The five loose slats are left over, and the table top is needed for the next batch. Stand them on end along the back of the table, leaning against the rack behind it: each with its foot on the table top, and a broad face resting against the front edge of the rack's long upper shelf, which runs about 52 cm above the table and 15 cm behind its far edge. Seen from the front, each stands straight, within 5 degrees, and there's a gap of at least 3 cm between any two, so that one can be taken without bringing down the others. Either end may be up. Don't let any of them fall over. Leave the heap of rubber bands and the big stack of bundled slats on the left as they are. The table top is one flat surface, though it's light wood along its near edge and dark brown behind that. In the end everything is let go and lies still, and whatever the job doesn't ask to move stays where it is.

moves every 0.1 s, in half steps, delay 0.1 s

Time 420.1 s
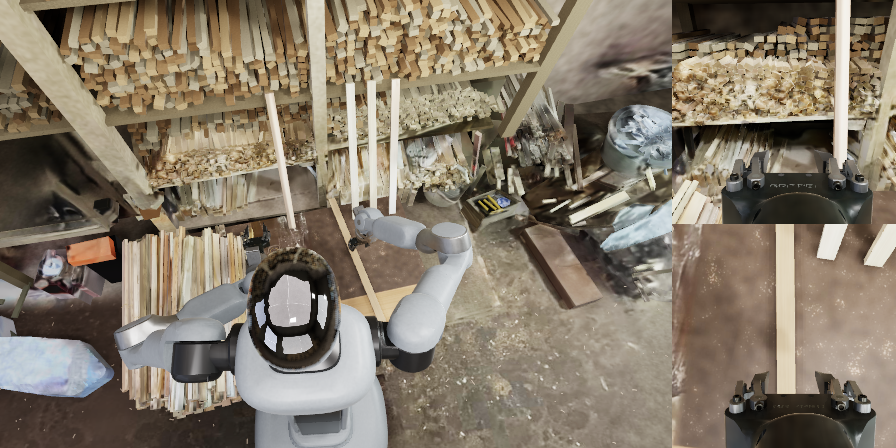C562 R526876423497599510595499531055e579748364 L423823422482537591598500520055e366769305

R494558508496500494500 L442472425482500495500
R498542504 L455478443486502495500
R500532500e465498514 L461482456488502497500
R500514502e473484520 L476490469492500498500e477458477
R504500508 L483490481496500500500e487472483
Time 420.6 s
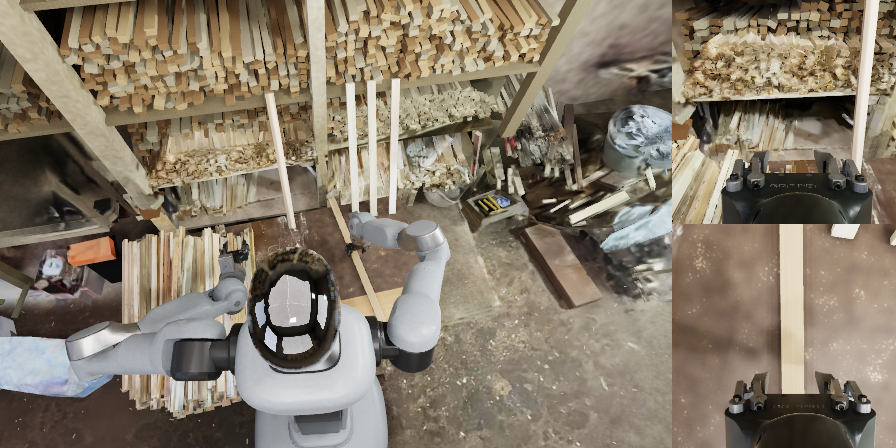C562 R524888423500600507595498531055e566752369 L409818406483551585598500520055e351749296

R500496506 L495498490
R494498504 L496498498
R494498502
R494498502
R496498502
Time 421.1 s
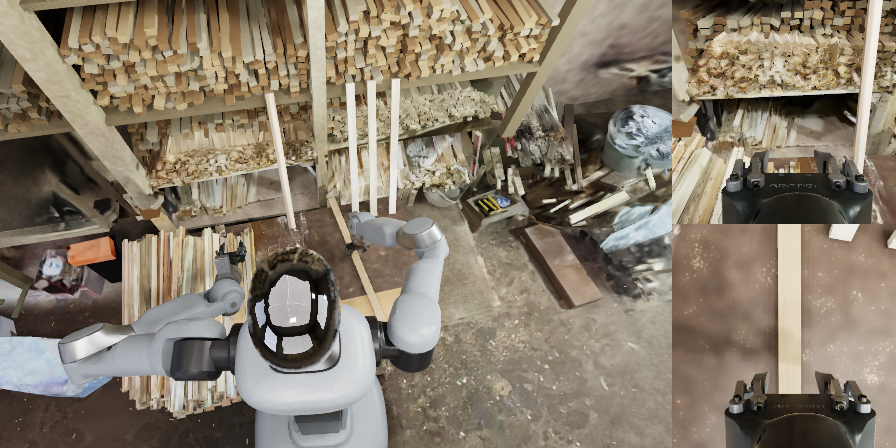C562 R525888424501600507595497532055e564751370 L408817404483552584598500520055e349746294

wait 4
R500520502
R500542502498498500500
R504546496
R508536496
R508524500
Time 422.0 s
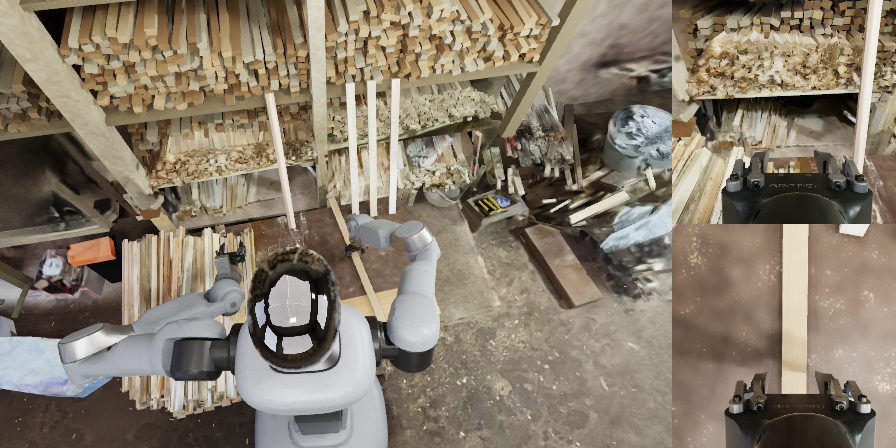C562 R523894424500600507594498533055e559754370 L408817404483552584598500520055e349746294

R504518498e478500505
R504510498e486494507
R506502502
R504498504
hold
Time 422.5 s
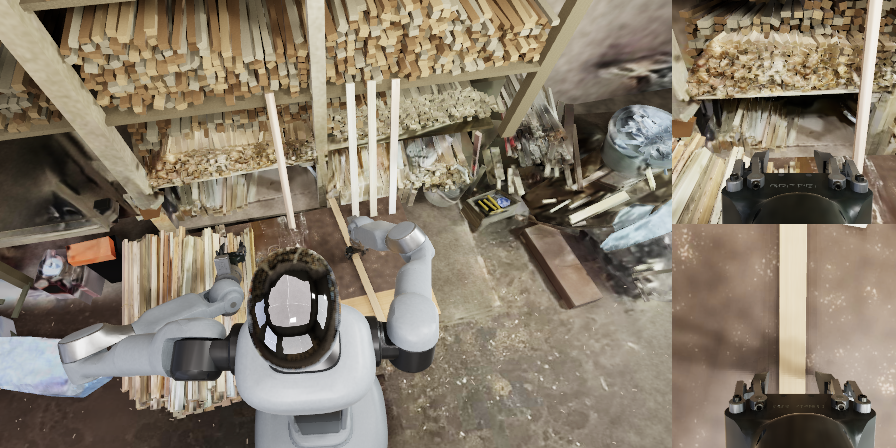C562 R524897424501600507595497533055e555755370 L408817404483552584598500520055e349746294

hold
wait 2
R502500500500500500460
R502500500500500500460
R500500500500500500471
R502500500500500500486
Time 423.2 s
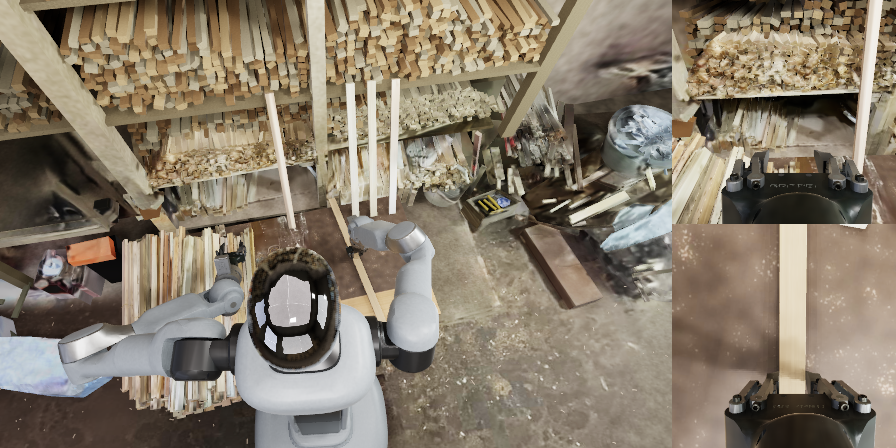C562 R524897424500600507595497533030e556754370 L408817404483552584598500520055e349746294

R500488500502500502486
R500474500504500502486e521466513
R500448502508502502490e545444517
R498430502512500503490
R486402497519500509490
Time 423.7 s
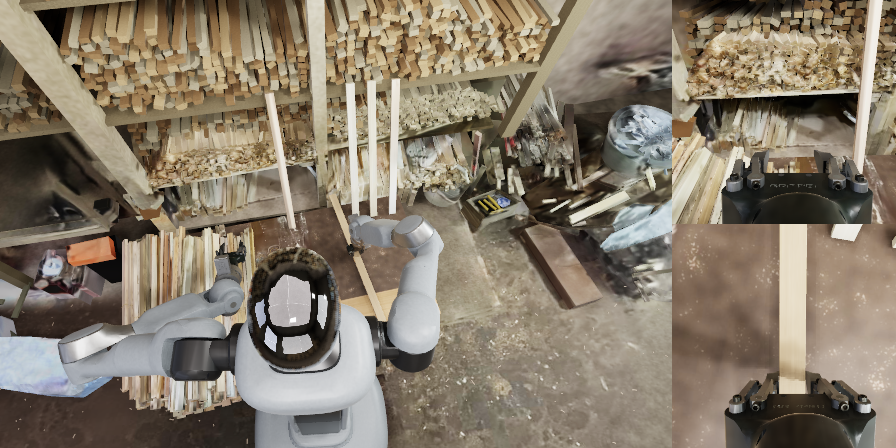C562 R525890425499599511595497532030e562747372 L408817404483552584598500520055e349746294

R476380497525502512490
R466372496529502514490
R458372498531502514490
R452376501533502514490
R449376509537502514490e562486464
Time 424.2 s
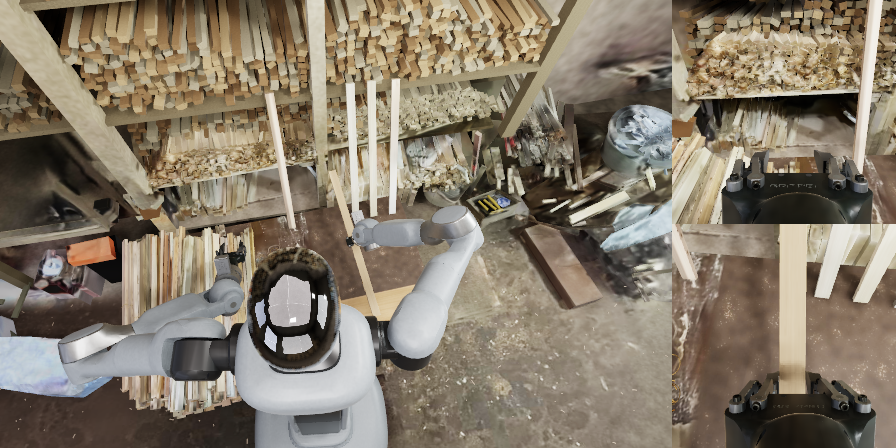C562 R520861427492592537596497528030e583731369 L408817404483552584598500520055e349746294

R445382517539504514490e548502465
R441388521539506516490
R432396532539504514490
R433400542539504512490
R429410556539504510490e471530512
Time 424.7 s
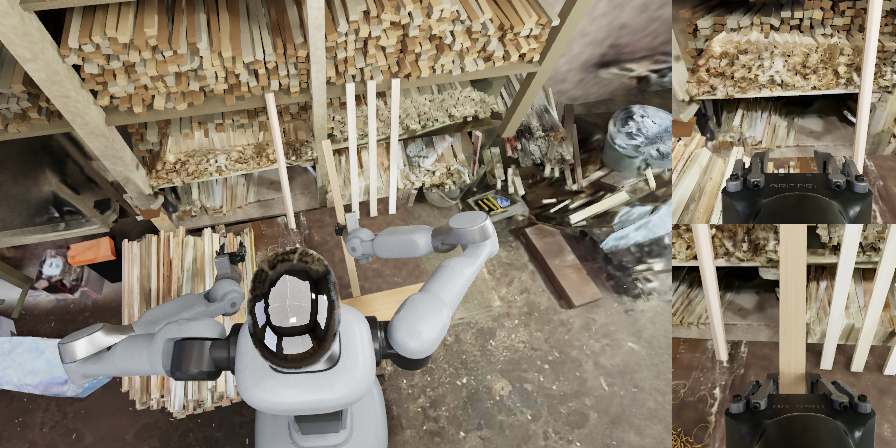C562 R507832435485571569597498522030e590730364 L408817404483552584598500520055e349746294

R424422564537506510490e457540518
R425440580533506510490
R429452592530504508490
R438468605526506506490
R443482611522506503490e421550517
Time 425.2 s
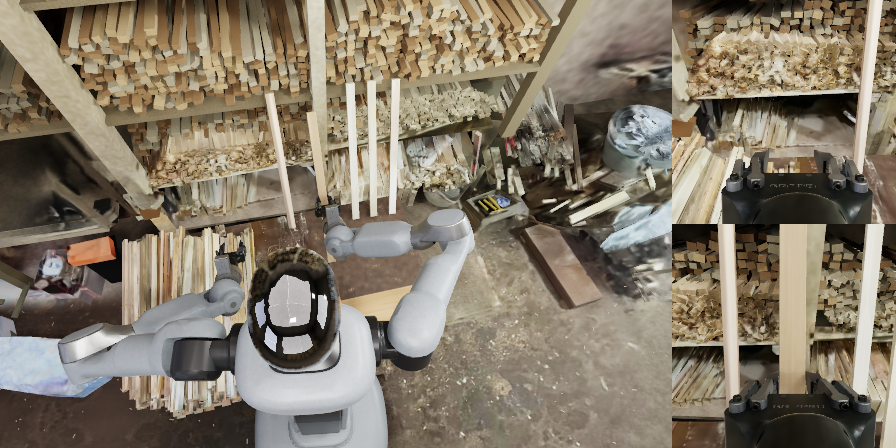C562 R489816454484545588598500518030e577737370 L408817404483552584598500520055e349746294

R449500617518504503490e419556511
R461518620512506503490
R474528609508506500490
R482530597504504500490
R494532576e436540492
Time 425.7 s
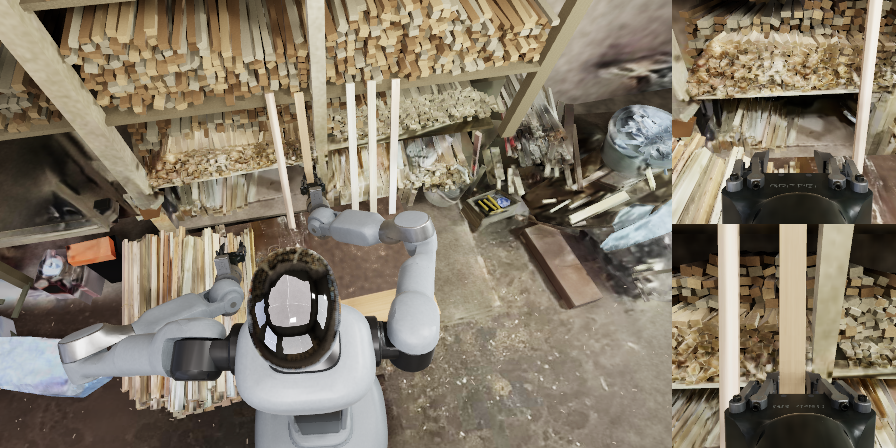C562 R476818481484534593599500517030e556748374 L408817404483552584598500520055e349746294

R500530560e445538489
R504528538
R501520524
R501510512
R500504504
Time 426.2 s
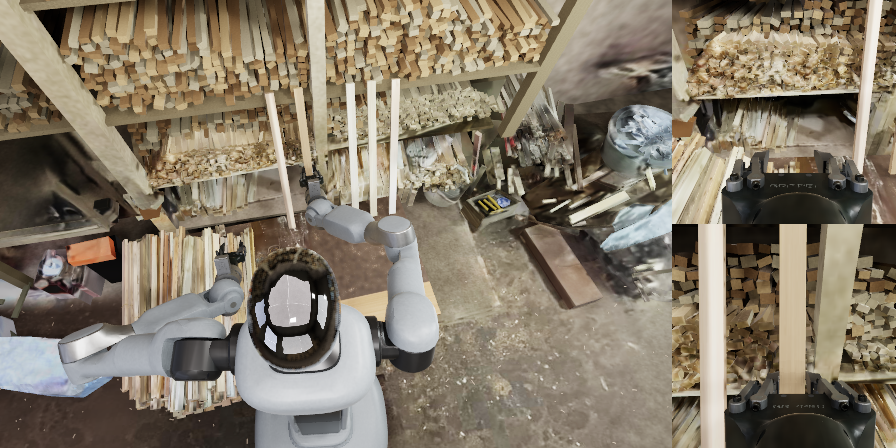C562 R475824492485533593599500516030e545754372 L408817404483552584598500520055e349746294

hold
hold
hold
R498506502
R498512504
R500510502
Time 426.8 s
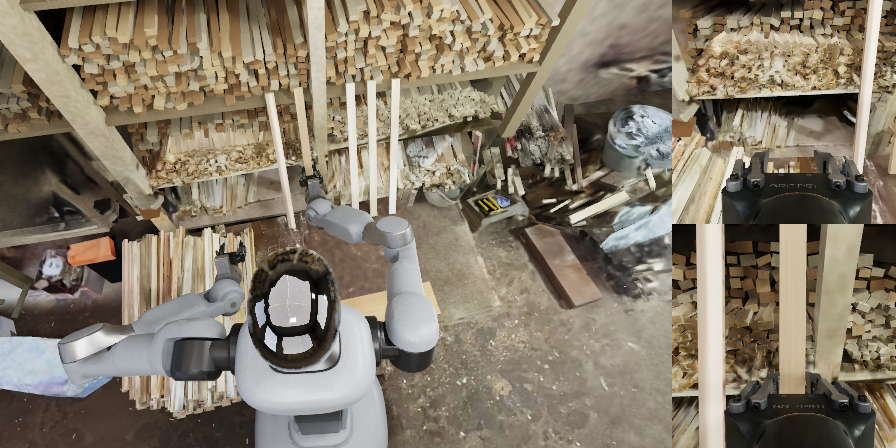C562 R475825493485533593599500516030e544754372 L408817404483552584598500520055e349746294

R500510502
R500510504498502500490
R500508502
R498504504
R500506504
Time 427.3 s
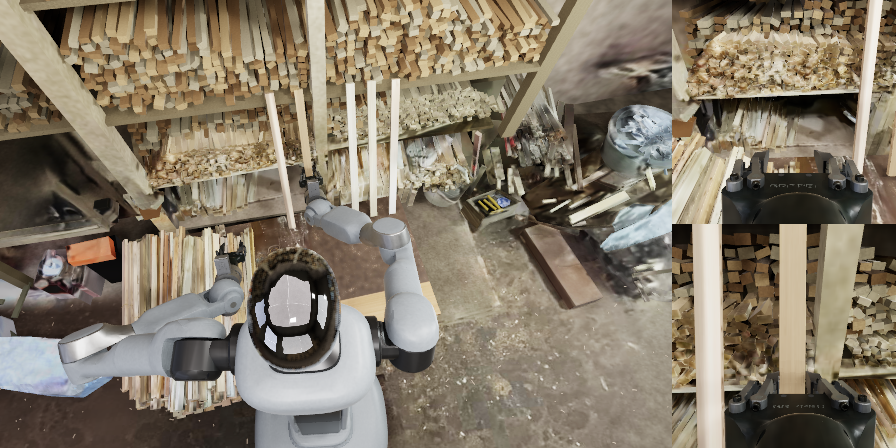C562 R474828493486534593599500515030e541755372 L408817404483552584598500520055e349746294

R500506502e496514492
R500506500e498514492
R502508500
R502508500
R500500500
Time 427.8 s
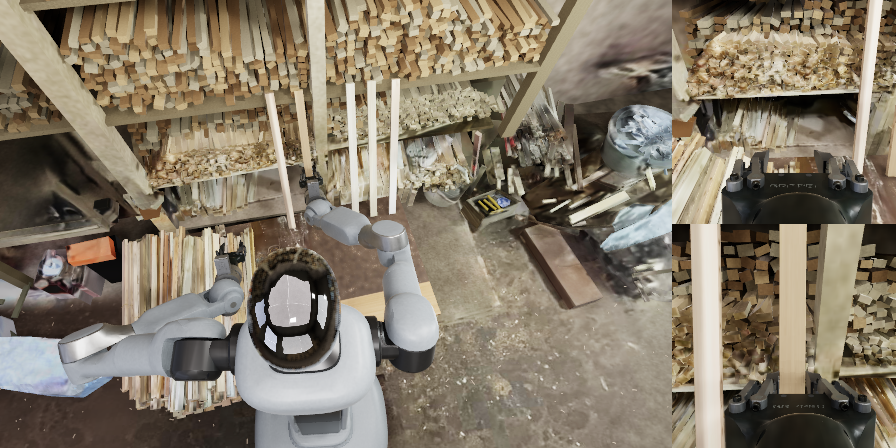C562 R474829494486534593599500515030e540757371 L408817404483552584598500520055e349746294

hold
hold
hold
hold
R502500502500500500527
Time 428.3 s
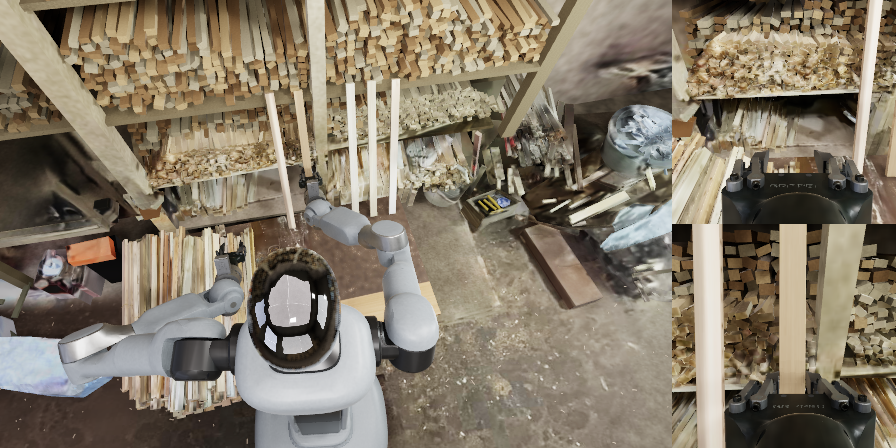C562 R474829494486534593599500515030e540757371 L408817404483552584598500520055e349746294

R502500502500500500527
R502500502500500500521
R500500500500500500506
hold
hold
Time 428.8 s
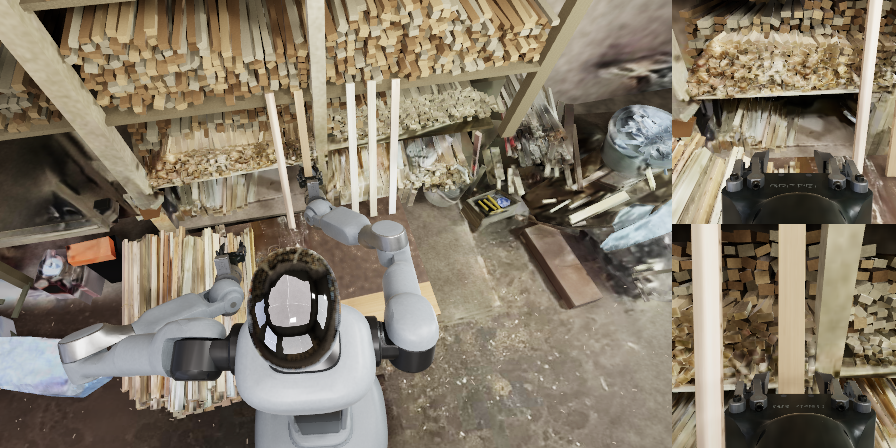C562 R474829494486534593599500515055e541757371 L408817404483552584598500520055e349746294

hold
R502498492
R503494482
R506486460
R506482440
R505482412
R506480390e586512473
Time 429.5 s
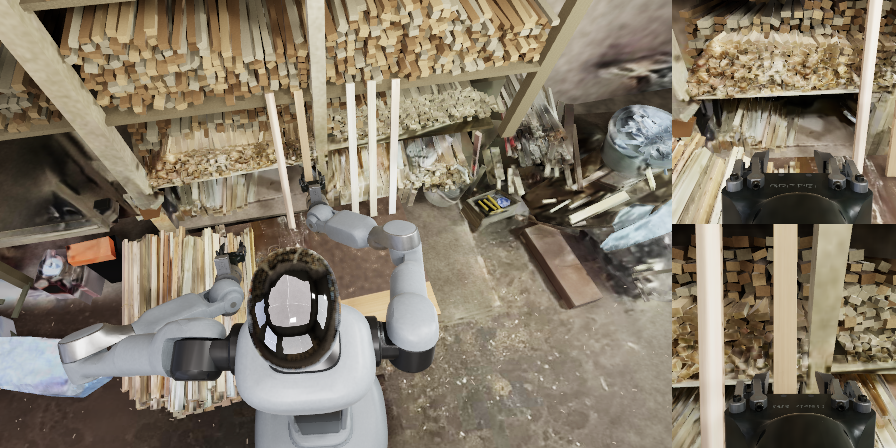C562 R478826485488534593599499513055e550756370 L408817404483552584598500520055e349746294

R502488398e572518470
R501500412
R500502440
R500504458
R499504480
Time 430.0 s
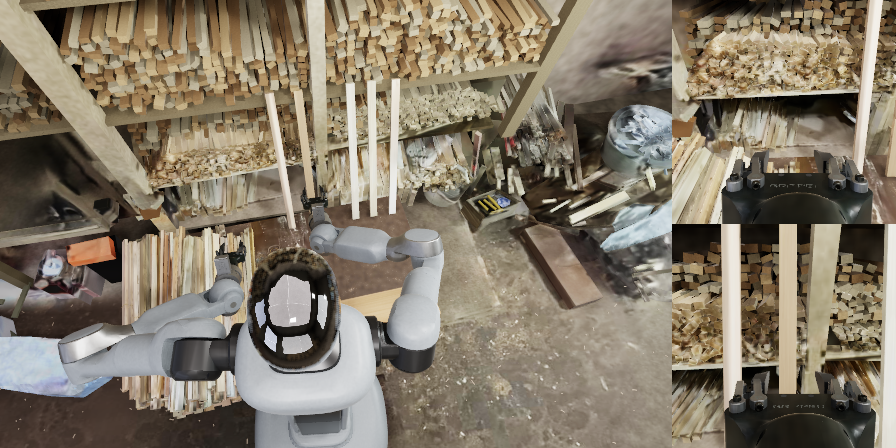C562 R480824466486534593599500514055e564758365 L408817404483552584598500520055e349746294

R498504492
R498502496
R498502496
hold
hold
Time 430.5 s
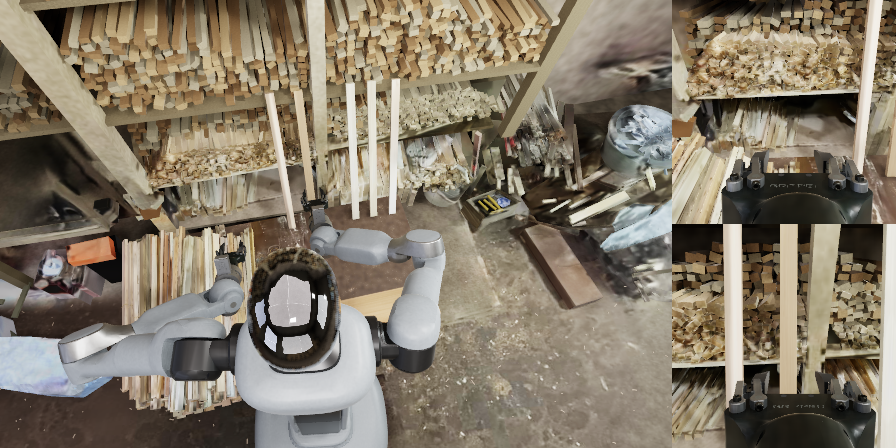C562 R480824464486534593599500515055e565758365 L408817404483552584598500520055e349746294

hold
hold
hold
hold
hold
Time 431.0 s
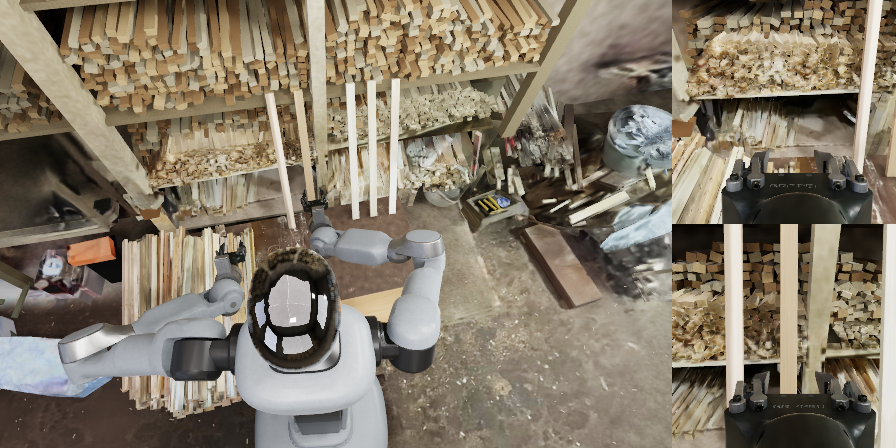C562 R479824464486534593599500515055e565758365 L408817404483552584598500520055e349746294

hold
hold
hold
hold
hold
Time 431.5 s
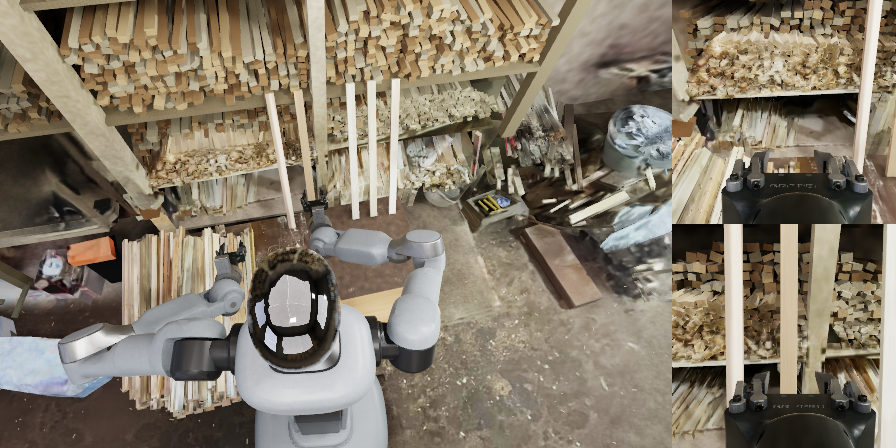C562 R479824464486534593599500515055e565758365 L408817404483552584598500520055e349746294

done
